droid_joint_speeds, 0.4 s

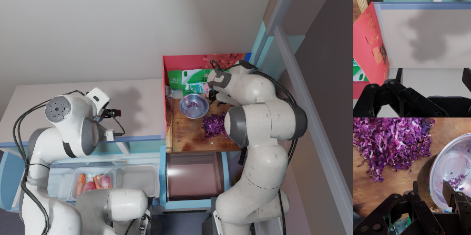R joints 8 19 -8 -119 27 137 -13, 587 -202 125, 2 28 -96, 15 95 28, 41. L joints 3 -64 9 -160 4 126 4, 345 314 405, 48 0 -88, -3 100 -2, 87. Camera -102 -1 1136, 51 2 -86, 0 -100 -2

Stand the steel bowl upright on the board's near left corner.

[0.00, 0.07, 0.02, 0.03, 0.02, 0.04, -0.01, 0.52, 0.00, 0.00, 0.00, 0.00, 0.00, 0.00, 0.00, 0.01]
